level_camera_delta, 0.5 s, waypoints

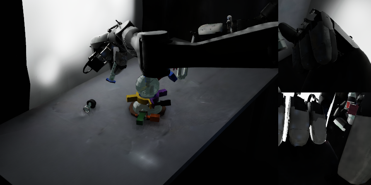R 233 589 1247, -55 64 -54, 79 19 -58, 30, tips 43 101 69, 46 46 74, 27 74 5, 40 74 -9, 51 73 -27. L -84 575 1127, 47 80 37, -61 -1 79, 17, tips 36 -94 67, 35 -50 69, 12 -75 5, 24 -76 -10, 38 -77 -26. Camera 737, 0 51 86, 100 0 0

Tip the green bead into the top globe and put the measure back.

R506494514499485480505t500500500i500501500r500500500 L540444474494496527483l500500500
